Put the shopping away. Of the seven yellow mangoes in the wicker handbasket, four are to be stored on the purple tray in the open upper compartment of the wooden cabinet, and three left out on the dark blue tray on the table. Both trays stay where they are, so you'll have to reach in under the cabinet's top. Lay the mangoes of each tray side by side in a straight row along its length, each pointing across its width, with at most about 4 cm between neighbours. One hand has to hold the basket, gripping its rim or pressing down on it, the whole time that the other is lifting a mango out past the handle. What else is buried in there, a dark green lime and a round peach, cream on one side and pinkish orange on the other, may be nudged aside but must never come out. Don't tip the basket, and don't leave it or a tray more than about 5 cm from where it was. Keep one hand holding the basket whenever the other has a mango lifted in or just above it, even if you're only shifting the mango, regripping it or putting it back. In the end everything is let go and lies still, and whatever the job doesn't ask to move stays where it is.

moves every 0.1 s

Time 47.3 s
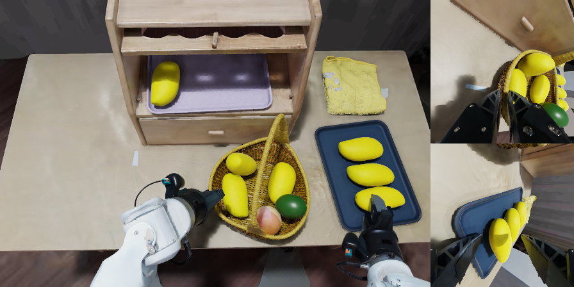C565 R598704303519557580504418557075e622605224 L502701308542579545579444524011e438671213

R467489511495513509510
R467488510494511511500
R471482511493510513500
R472477513493508514500
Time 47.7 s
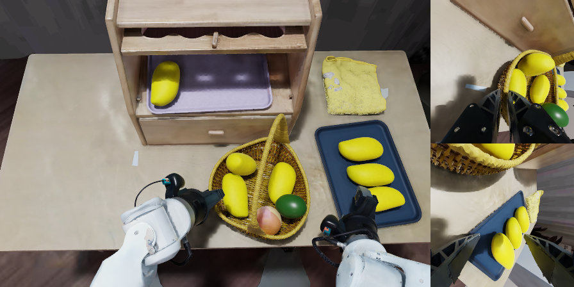C565 R586701305521570569527428564080e622605230 L502701308542579545579444524011e438671213

R476474512494508515500
R478474512494507515500
R478475512494507515500
R478475513494508515500
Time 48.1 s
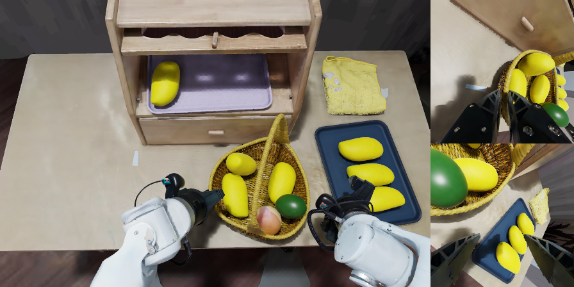C565 R577693307511581557550446568080e622603229 L502701308542579545579444524011e438671213

R477478513493508514500
R475480513493507514500
R475483513494508514500
R475486512494509513500
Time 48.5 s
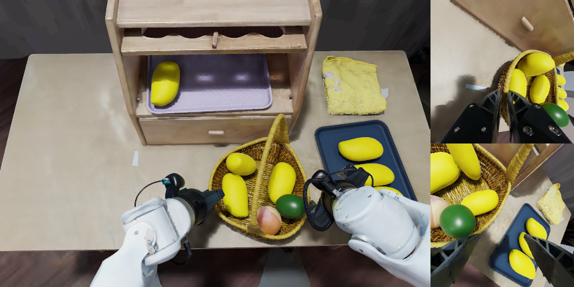C565 R566687310499589545568467565080e621601234 L502701308542579545579444524011e438671213

R473489512494508513500
R472491511493508514500
R473495510493508514500
R473497509493508513500
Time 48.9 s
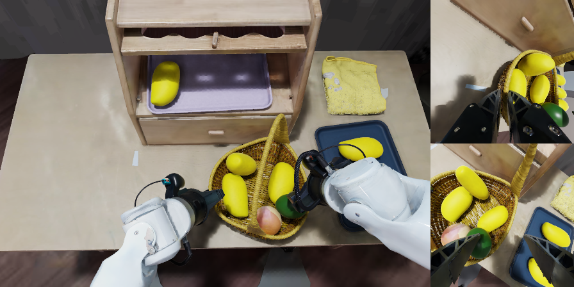C565 R554685312485592535580491559080e619600241 L502701308542579545579444524011e438671213

R471501506492508514500
R471503505492508514500
R471505502492509514500
R471506501492508514500
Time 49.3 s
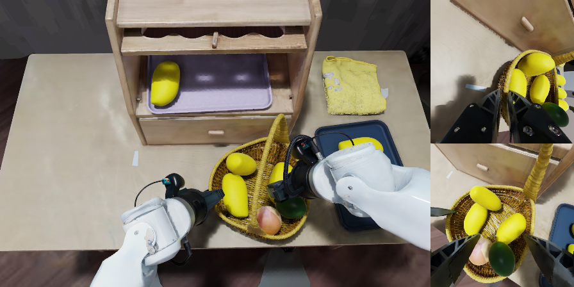C565 R542687313469591527587515547080e616600247 L502701308542579545579444524011e438671213

R471507500492508514500
R471507500492509514500
R473508500493507513500
R478508500494505510500
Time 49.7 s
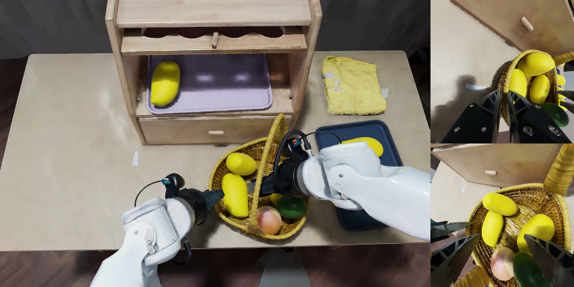C565 R531690312454586521586537535080e614603252 L502701308542579545579444524011e438671213

R484506500495504507500
R487506501497503505500e497510505
R490507502499502503500e497510504
R492507501499501502500
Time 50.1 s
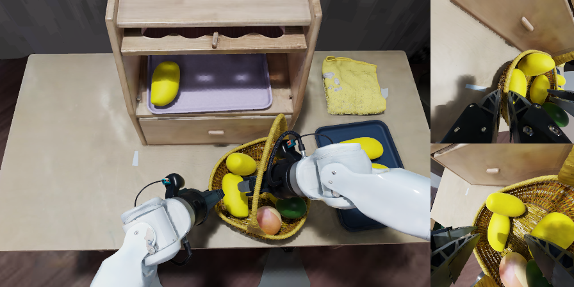C565 R526692312450584520585544529080e612606254 L502701308542579545579444524011e438671213

R493506501
R493505501499501502500
R493505501
R494505501499501501500
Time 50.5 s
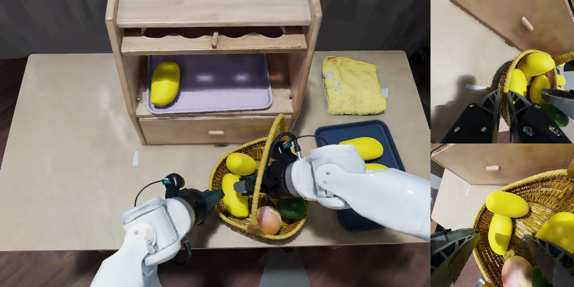C565 R523694313448583520584546528080e611607255 L502701308542579545579444524011e438671213

R494504501
R497502501
hold
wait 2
R494509501499500501494
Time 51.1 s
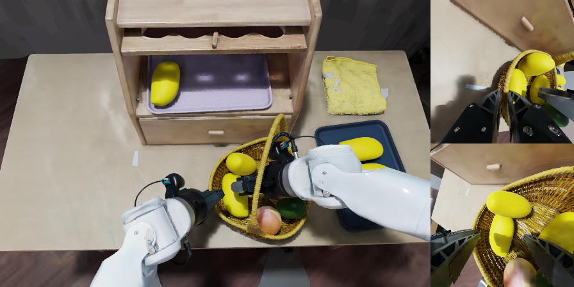C565 R522696313448583519584547527079e610608257 L502701308542579545579444524011e438671213

R489519502499501502494
R487524501
R487526500498501500500
R488522500
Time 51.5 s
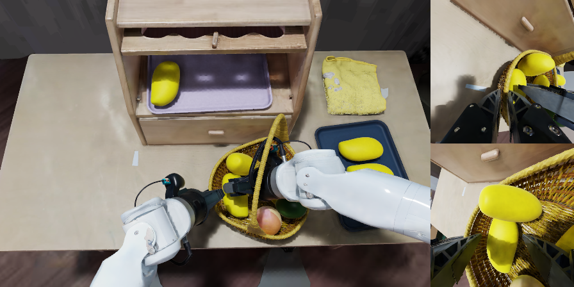C565 R517704314447582519584548525075e606612261 L502701308542579545579444524011e438671213

R490519500
R494513500500499500468
R496508499500499500468
R498504499500500500481
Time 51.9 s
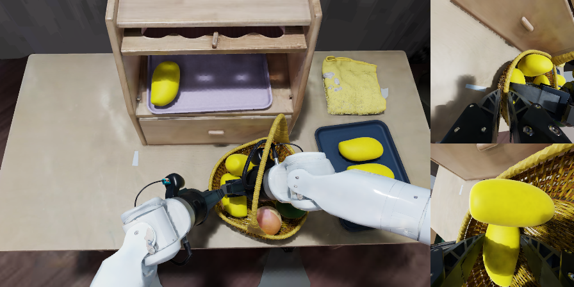C565 R514708315446582519584549525060e604614264 L502701308542579545579444524011e438671213

R500503498499500500483
R501503498499500500484
R501503498499500499484
R502497496
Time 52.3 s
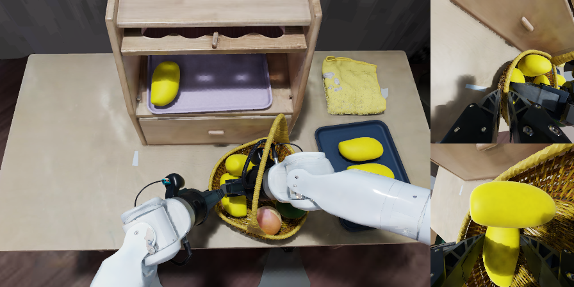C565 R514708315447582519584549525059e604614264 L502701308542579545579444524011e438671213

R503491494499499500490e507500493
R505480491495498505490e512496487
R506472491493498508490
R506481497496499505490
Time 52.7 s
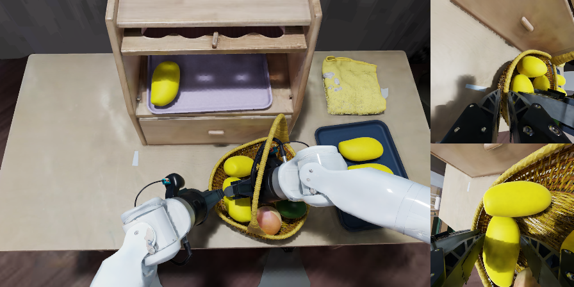C565 R516701310441580511580555523059e607613260 L502701308542579545579444524011e438671213

R502492502
R500498501
R500498501
R500498501
R500498502
R500499501
R500499501
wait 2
R507489498499500503490
R513479496497499505490
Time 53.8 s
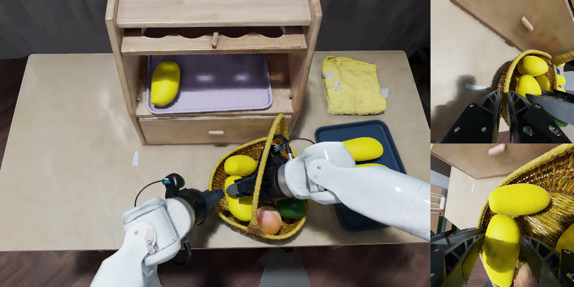C565 R518697310438578509578559522059e609611257 L502701308542579545579444524011e438671213

R523468498497499507490
R527460500498499509490
R532458505499501508490
R532459508500502506490
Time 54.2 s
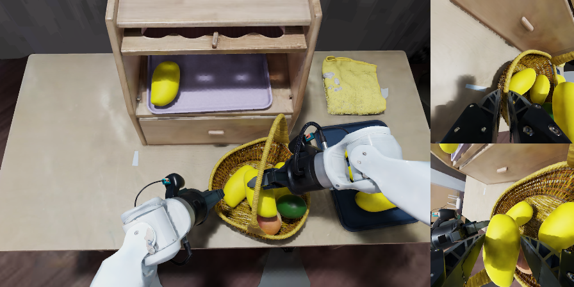C565 R529682309430571506570568521059e616606247 L502701308542579545579444524011e438671213

R532458511502503505490
R531457513504503504490
R529453514506504501490
R527450515507505500490
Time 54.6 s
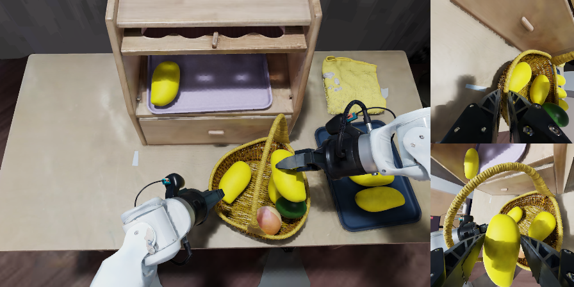C565 R541664314427567513568570521059e620602238 L502701308542579545579444524011e438671213

R517446517509505498490
R510446520510506496490
R494452522511504496490
R485461524510503495490
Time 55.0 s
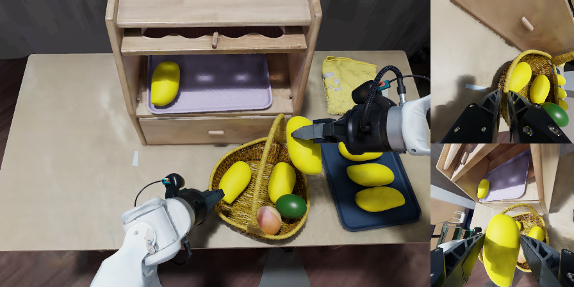C565 R543644323432568528574563524059e620598235 L502701308542579545579444524011e438671213

R477472522508501495490
R476478521508501496490
R474486520507501496490
R472489520507501496490
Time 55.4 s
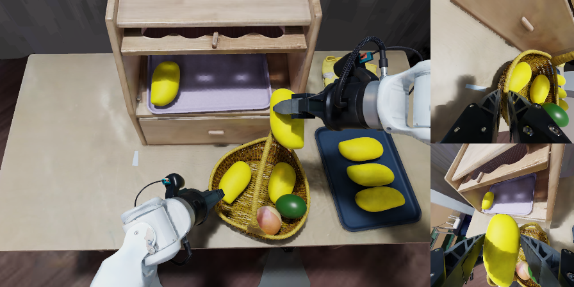C565 R534636332437569537578556528059e617596244 L502701308542579545579444524011e438671213

R469494519508500496490
R469498519508500496490
R469505517508500496490
R469509517508501496490e485507525
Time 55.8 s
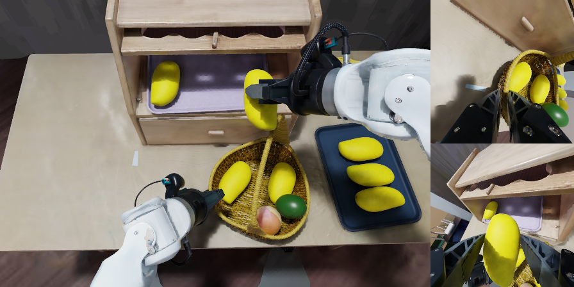C565 R522635341442567547581547534059e612594254 L502701308542579545579444524011e438671213

R469514515507501496490e485510525
R467515514508500496490
R469518513508500496490
R470520512507500497490
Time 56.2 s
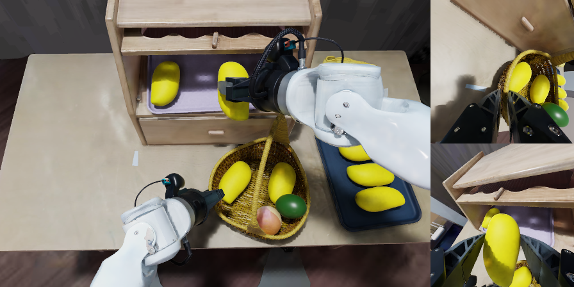C565 R510639348446562556584538538059e606597263 L502701308542579545579444524011e438671213

R471522512507500497490
R472521513507501496490
R472522513506501496490
R471521514507500497490e476517520
